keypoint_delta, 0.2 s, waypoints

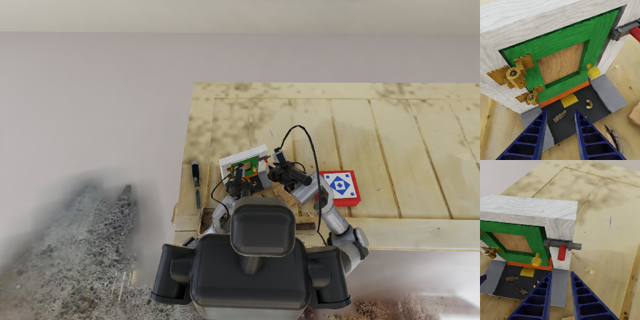R 125 1066 609, -41 56 72, 87 -1 50, 24. L -11 1118 561, 7 60 79, 100 0 -9, 35. Camera 1269, -1 86 51, 100 2 0

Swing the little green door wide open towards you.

R500500500496500498504500502 L535508526495501501504501499
